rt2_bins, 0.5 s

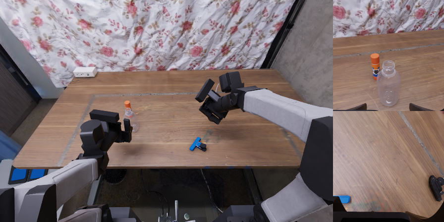R 398 -169 116, 55 29 -78, 76 -56 33, 55. L 346 233 103, 94 -20 -27, -21 -98 -1, 74. Camera -66 37 637, 69 1 -73, -1 -100 -2

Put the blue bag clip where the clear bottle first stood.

0 93 146 120 148 150 129 69 128 128 128 128 128 128 0
